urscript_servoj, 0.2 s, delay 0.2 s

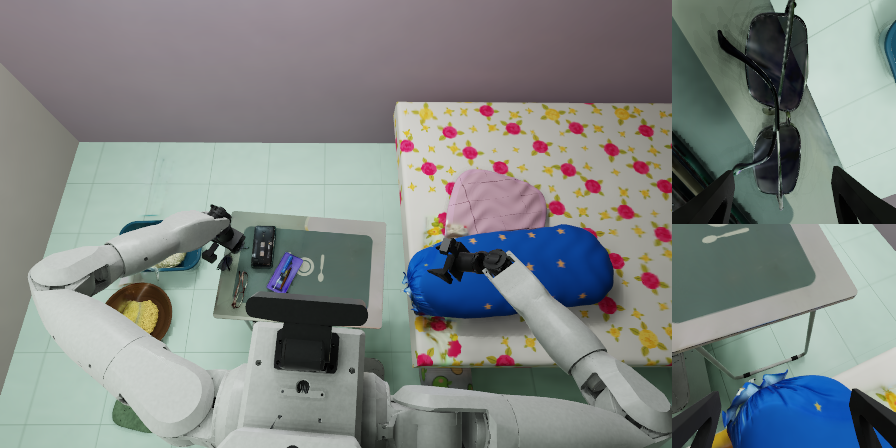R joints -11 -85 42 107 -43 -6 40, 450 -346 181, 25 66 -70, 94 -35 0, 80. L joints 74 62 -111 -95 -78 -54 20, 499 346 51, -2 2 -100, 42 91 0, 59. Camera 34 -45 1362, 40 2 -92, 7 -100 1
servoj([-0.1997, -1.4762, 0.7278, 1.8708, -0.7552, -0.1053, 0.7028]) # right
rq_move(27) # right
servoj([1.2954, 1.0814, -1.9442, -1.6524, -1.3598, -0.9506, 0.3503]) # left
rq_move(88) # left

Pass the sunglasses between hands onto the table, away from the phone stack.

rq_move(28) # right
servoj([1.2819, 1.0628, -1.9448, -1.6277, -1.3662, -0.9437, 0.3352]) # left
rq_move(86) # left
